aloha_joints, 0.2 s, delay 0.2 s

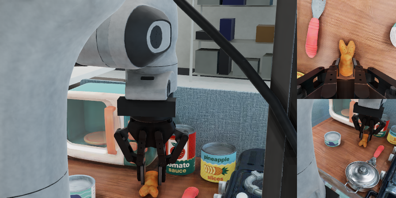R joints 3 12 -3 -164 5 176 114, 343 -11 26, 0 0 -100, -27 96 0, 23. Camera -272 -252 332, 90 36 -24, 37 -93 0
[0.045, 0.215, -0.047, -2.863, 0.094, 3.079, 1.990, 0.27]

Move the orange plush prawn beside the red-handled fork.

[0.038, 0.217, -0.041, -2.859, 0.100, 3.074, 1.981, 0.59]
